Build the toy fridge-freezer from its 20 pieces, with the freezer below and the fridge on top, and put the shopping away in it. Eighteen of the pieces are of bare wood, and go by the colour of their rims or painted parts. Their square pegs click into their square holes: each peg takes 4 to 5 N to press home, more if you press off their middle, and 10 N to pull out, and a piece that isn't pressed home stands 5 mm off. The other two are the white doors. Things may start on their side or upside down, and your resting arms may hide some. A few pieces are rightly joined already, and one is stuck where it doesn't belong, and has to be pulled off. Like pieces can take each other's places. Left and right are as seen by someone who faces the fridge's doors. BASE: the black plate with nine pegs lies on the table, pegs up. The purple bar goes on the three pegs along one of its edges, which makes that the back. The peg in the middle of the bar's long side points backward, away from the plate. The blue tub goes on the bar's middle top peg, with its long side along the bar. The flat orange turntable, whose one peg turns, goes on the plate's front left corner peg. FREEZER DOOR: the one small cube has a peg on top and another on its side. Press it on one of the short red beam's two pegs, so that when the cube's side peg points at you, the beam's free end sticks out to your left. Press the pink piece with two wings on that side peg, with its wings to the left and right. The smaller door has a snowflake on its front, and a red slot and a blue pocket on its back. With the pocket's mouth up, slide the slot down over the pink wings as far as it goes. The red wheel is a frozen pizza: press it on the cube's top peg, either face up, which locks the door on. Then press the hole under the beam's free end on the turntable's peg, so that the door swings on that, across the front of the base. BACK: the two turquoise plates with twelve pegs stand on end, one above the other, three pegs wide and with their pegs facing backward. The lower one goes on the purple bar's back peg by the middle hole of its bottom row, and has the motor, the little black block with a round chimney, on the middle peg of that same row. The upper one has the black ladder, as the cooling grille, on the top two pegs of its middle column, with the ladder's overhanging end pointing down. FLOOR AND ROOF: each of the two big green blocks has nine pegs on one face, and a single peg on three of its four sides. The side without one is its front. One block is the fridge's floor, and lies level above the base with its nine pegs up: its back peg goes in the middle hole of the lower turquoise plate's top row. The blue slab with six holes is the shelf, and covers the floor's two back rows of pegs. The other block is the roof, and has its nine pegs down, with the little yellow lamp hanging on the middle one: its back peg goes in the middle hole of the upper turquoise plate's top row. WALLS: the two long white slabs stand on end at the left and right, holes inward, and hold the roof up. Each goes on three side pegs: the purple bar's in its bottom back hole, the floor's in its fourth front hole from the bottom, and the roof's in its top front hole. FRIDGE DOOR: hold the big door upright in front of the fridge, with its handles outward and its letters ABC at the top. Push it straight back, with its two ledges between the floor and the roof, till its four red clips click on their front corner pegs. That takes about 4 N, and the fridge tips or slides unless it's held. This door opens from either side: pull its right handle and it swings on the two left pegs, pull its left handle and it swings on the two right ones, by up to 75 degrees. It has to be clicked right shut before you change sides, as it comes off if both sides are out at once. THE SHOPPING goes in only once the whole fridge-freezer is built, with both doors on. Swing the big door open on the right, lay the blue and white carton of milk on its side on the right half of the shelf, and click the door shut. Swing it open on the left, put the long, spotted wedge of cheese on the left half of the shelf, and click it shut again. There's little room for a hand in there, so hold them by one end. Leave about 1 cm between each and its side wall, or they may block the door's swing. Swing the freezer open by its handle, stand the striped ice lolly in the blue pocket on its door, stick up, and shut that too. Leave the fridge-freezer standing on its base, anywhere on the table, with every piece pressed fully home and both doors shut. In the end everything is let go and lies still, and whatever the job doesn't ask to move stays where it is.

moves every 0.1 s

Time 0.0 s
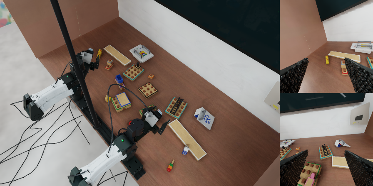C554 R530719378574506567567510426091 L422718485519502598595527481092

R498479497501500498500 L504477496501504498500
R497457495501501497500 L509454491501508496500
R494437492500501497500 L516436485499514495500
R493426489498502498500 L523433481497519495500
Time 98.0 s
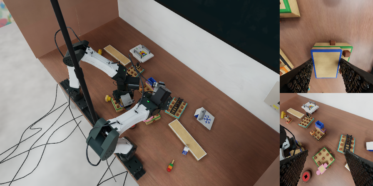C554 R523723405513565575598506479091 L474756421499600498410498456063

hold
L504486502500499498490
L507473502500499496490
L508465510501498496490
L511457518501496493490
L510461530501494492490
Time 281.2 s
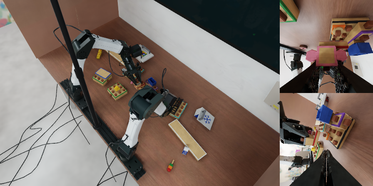C554 R512753430454536582549587489000 L497740444542571443582498557031

R496496501503497500500
R496496501503497501500
R496496501503497501500
R495497500502497501500
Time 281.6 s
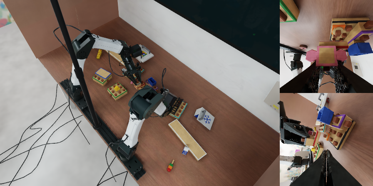C554 R513752430455535582550586490000 L497740444542571443582498557031

R495497500502496501500
R495497500502496501500
R495497500502497501500
R495497501502497501500
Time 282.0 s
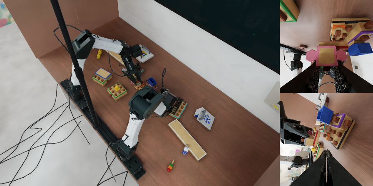C554 R513752430455535582549586490000 L497740444542571443582498557031

R496497501502497501500
R495497500502497501500
R496497500502497501500
R496497500502497501500
R496497501502497501500
R496497501502497501500
R496497501502497501500
R496497500502497501500 L499500499501500499490
R496497501502497501500 L498501498503500498490
R496497501502497501500 L498503499502500499490
R496497501502497501500 L501501502503500498490
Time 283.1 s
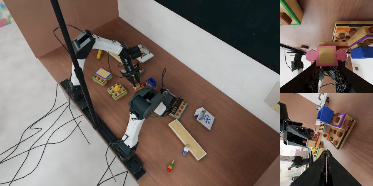C554 R512752430454535582549587490000 L496742443541571442582500558031

R496497500502497501500 L503502505503499498490
R496497500502497501500 L502503504
R496497500502497501500 L501504505
R497497501502497501500 L501505505
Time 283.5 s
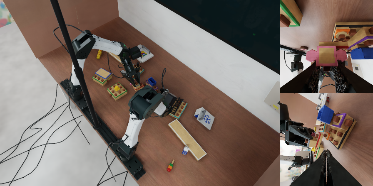C554 R512752430454535582549587491000 L496743443541571443582499558031

R497497501502497501500 L502505506
R498498501 L502505506
R498499501 L501505506
R498499501 L501505505
